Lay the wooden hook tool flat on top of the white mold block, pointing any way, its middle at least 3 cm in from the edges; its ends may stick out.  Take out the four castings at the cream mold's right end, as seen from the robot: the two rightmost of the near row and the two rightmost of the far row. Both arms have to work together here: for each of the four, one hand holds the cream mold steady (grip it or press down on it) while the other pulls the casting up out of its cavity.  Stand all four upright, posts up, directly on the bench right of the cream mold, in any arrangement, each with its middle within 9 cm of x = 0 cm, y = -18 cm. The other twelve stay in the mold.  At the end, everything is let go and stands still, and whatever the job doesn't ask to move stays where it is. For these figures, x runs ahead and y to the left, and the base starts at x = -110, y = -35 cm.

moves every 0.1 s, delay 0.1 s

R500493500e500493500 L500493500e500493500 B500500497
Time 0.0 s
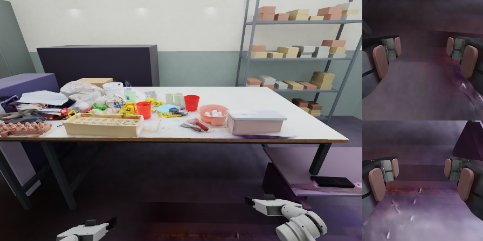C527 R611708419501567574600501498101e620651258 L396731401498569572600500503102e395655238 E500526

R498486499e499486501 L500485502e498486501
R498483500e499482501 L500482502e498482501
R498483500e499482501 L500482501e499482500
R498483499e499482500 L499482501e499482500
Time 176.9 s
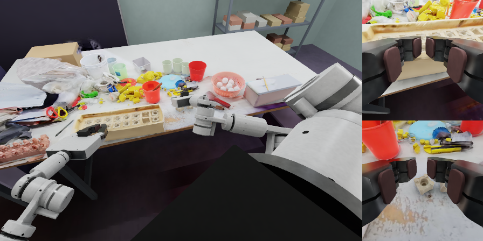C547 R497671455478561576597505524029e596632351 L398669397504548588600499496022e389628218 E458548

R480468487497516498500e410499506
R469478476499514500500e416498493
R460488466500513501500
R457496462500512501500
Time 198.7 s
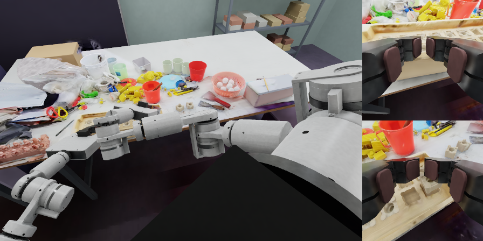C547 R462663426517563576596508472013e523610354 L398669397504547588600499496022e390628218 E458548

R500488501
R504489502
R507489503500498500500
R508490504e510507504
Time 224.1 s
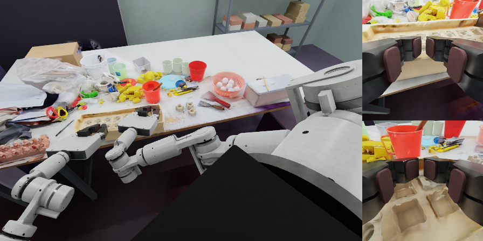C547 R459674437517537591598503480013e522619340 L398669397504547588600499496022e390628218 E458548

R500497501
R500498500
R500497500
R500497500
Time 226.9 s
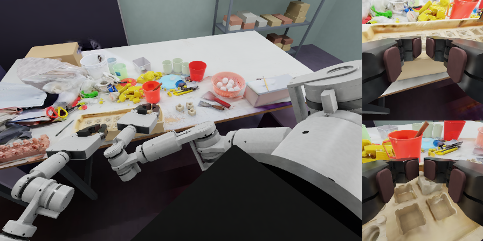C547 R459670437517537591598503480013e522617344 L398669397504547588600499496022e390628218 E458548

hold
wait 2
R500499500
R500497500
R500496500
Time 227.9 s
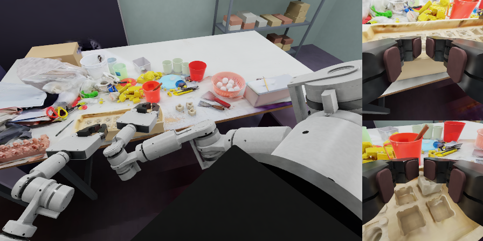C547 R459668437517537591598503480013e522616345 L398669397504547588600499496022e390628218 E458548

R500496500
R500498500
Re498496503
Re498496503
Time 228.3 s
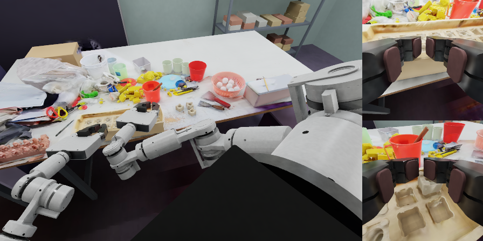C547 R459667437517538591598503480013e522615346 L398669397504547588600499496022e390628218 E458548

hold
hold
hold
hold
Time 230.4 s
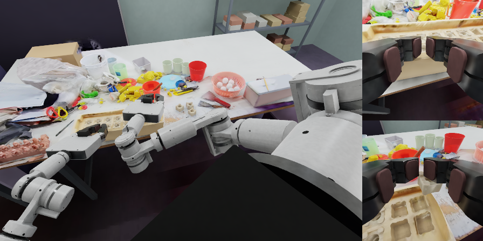C547 R466653438508537593599504489013e536615360 L398669397504547588600499496022e390628218 E458548

R515501503499496500500
R514500502500495500500
R515501502500496499500e528508507
R516502502500496499500e527508505
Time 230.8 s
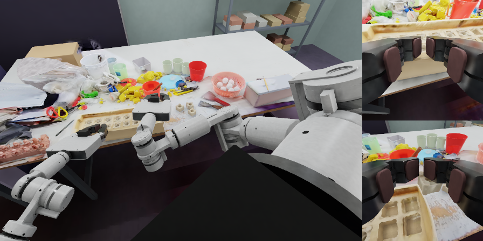C547 R472652439502537593600504496013e547618365 L398669397504547588600499496022e390628218 E458548

R515502502500496500500
R515501502500496500500
R515501502500495500500
R515502502500495500500
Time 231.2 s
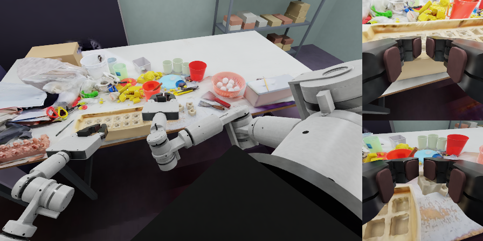C547 R478652440496537593600504502013e559620367 L398669397504547588600499496022e390628218 E458548

R516502502500496500500
R515501502500496500500
R515501502500496499500e531505499
R515502502500495499500e533506497
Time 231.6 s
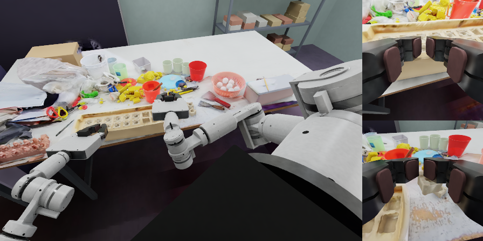C547 R485652440489537592599504511013e573619370 L398669397504547588600499496022e390628218 E458548

R516504501499495500500
R516503502500496500500
R515505502500495500500
R515507502500495500500e538501493
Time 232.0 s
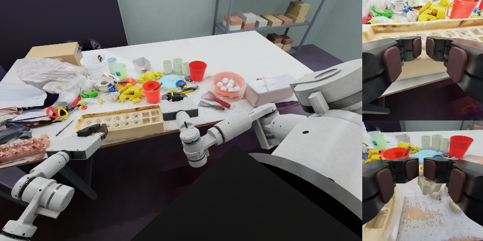C547 R490653441482537591598504517013e586620370 L398669397504547588600499496022e390628218 E458548

R515508502500495499500e538502490
R514510501499495499500
R512510502
R510512502
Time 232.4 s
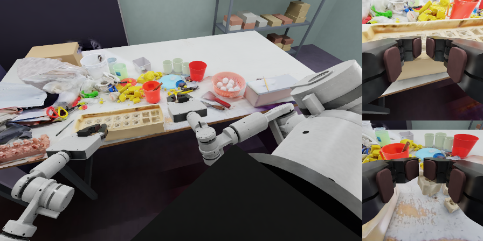C547 R495656441476537589597504525013e600619367 L398669397504547588600499496022e390628218 E458548

R508513500e511509487
R505508500e508511485
R503510500
R502514500
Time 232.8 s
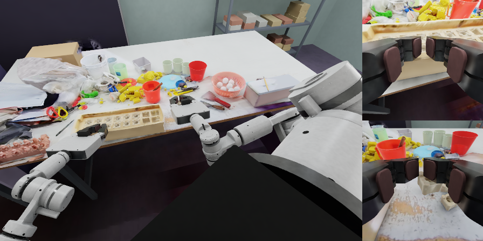C547 R497660441476537589597504525013e604620364 L398669397504547588600499496022e390628218 E458548

R503515500
R502509500e504508489
R500509500e503510487
R500513499
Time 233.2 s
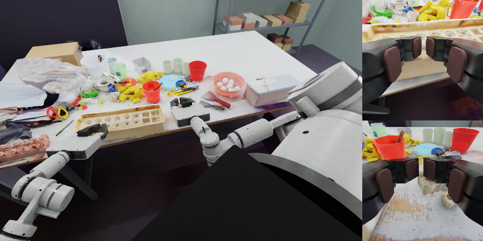C547 R498664442476537590597503525013e606622361 L398669397504547588600499496022e390628218 E458548

R501513499
R501511500
R500510499
R500509499e502508490
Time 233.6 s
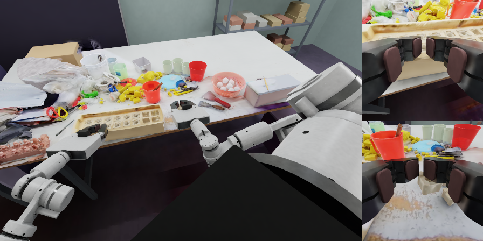C547 R498669442476537590597503525013e606624359 L398669397504547588600499496022e390628218 E458548

R500508500e502508489
R501509500
R500508500
R500506499
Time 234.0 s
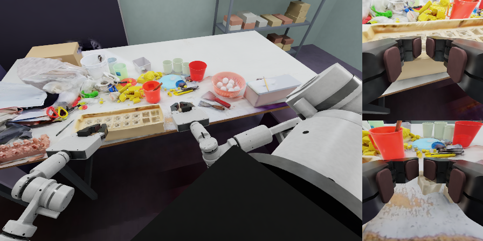C547 R498672442476537589597503525013e606626356 L398669397504547588600499496022e390628218 E458548

R500505500
R500506500e501505492
R500505500e502506491
R501505499
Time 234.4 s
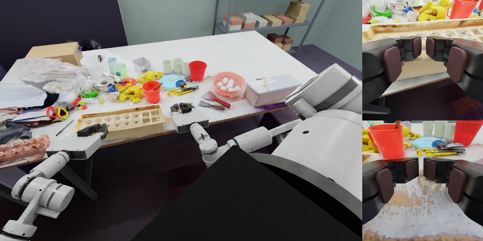C547 R498675441475537589597504525013e607627355 L398669397504547588600499496022e390628218 E458548

R500504499
R500504500
R500503500
R500503500
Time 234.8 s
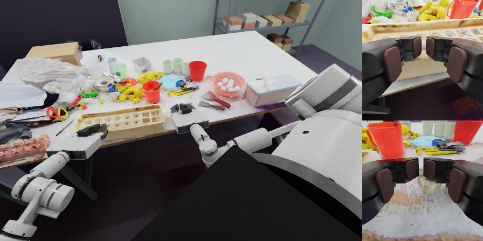C547 R498676442476537589597503525013e607628353 L398669397504547588600499496022e390628218 E458548

R500503500
R500503499e501505493
R500504499e501505492
R500505499
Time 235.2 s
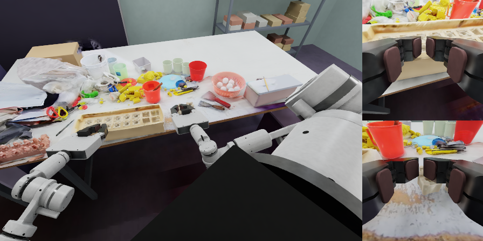C547 R498677441476538589597503525013e607628352 L398669397504547588600499496022e390628218 E458548

R500503500
R500503500
R500503500
R500503500
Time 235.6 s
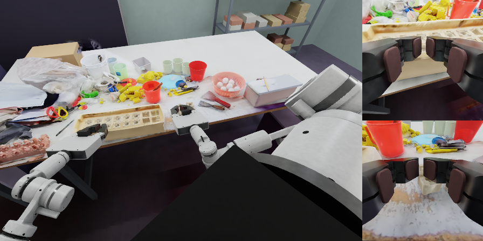C547 R498678441476537589597503525013e607629351 L398669397504547588600499496022e390628218 E458548

R500502500
hold
Re501503495
Re501503495
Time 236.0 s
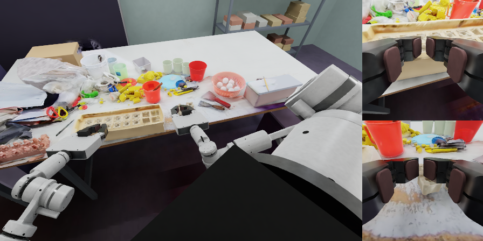C547 R498678442476537589597503525013e607629351 L398669397504547588600499496022e390628218 E458548

hold
hold
hold
R500503500
R500506500
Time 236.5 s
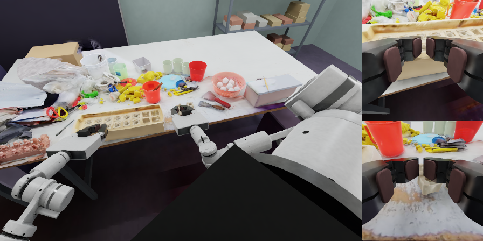C547 R498679441476538589597503525013e607629350 L398669397504547588600499496022e390628218 E458548

R500506500
R500505500
R500504499
R500503500
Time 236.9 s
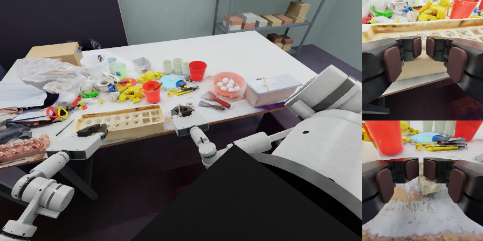C547 R498681442476537589597503525013e607630350 L398669397504547588600499496022e390628218 E458548

R500502500
hold
R500501500500500500506
R500501500500500500506e501503495
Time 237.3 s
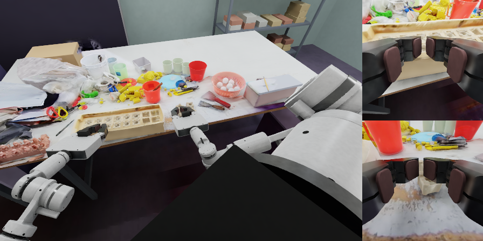C547 R498681442476537589597503525016e607630350 L398669397504547588600499496022e390628218 E458548

Re501503495
hold
hold
R500500500501500500505
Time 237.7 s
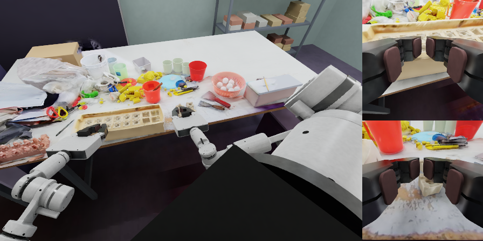C547 R498682441475538589597504525018e607630349 L398669397504547588600499496022e390628218 E458548

R500500499500500500505
R500500499500500500505
R500499499501500500505
R501498498
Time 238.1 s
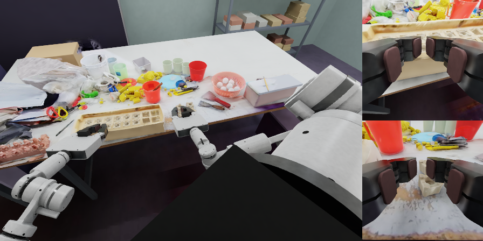C547 R498681441475537590597503525027e607631349 L398669397504547588600499496022e390628218 E458548

R500497499
R500494499
R501490498
R500488498
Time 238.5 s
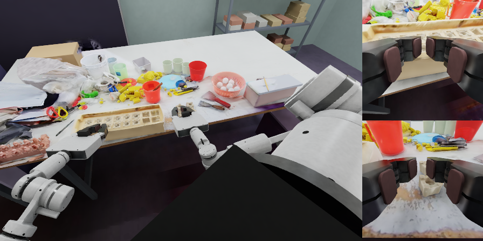C547 R498679440475537590597503525027e607631348 L398669397504547588600499496022e390628218 E458548

R500487499
R500486499e502503494
R500487499e502504493
R501494499
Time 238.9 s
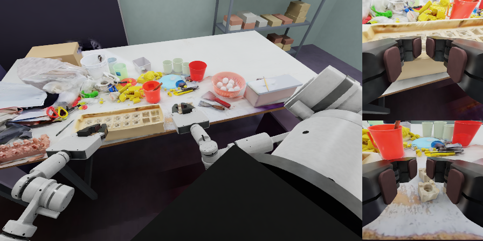C547 R498673440476537590597503525027e608631348 L398669397504547588600499496022e390628218 E458548

hold
hold
hold
R500493500 L500492499
R500485500 L500484499
